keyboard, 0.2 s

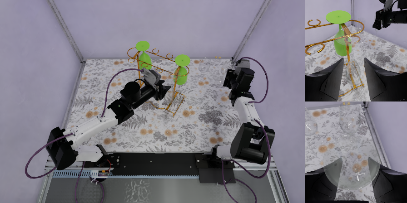R 444 741 572, 27 39 88, 96 -11 -25, 53. L 55 618 453, 77 -2 63, 63 -2 -77, 40. Camera 940, -1 86 50, 100 1 0

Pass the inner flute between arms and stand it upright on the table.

R> d8 f13 w2 e1 j1 x13 L> s1 x1
